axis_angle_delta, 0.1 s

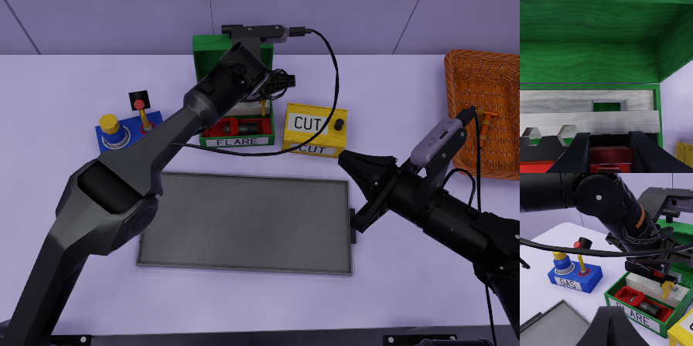R 260 -152 284, 64 72 -27, 70 -69 -18, 0. L 489 -15 111, 43 0 -90, 6 -100 3, 22. Camera -4 -6 855, 39 -4 -92, -1 -100 4

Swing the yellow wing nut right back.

right rotation: 0.11 0.98 0.16 0.1
left position: 0.6 -0.4 0.0; rotation: 0.34 -0.89 -0.29 2.9; gripper: 0.0
